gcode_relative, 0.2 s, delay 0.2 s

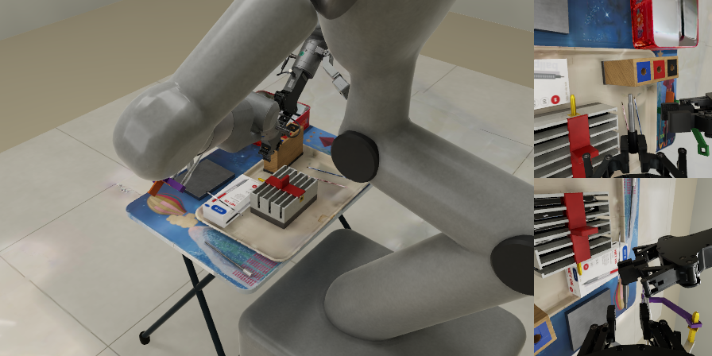R 279 -28 187, -6 77 -64, -5 64 77, 25. L 245 11 160, 30 -60 -74, 6 -76 64, 10. Camera -432 811 860, 53 -60 -61, -75 -66 0

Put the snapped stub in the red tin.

T1 G91 G1 X-0.8 Y11.5 Z-10.4 A-0.4 B0.2 C0.1 S14.8
T2 G91 G1 X0.0 Y0.0 Z0.0 A0.0 B0.0 C0.0 S0.0
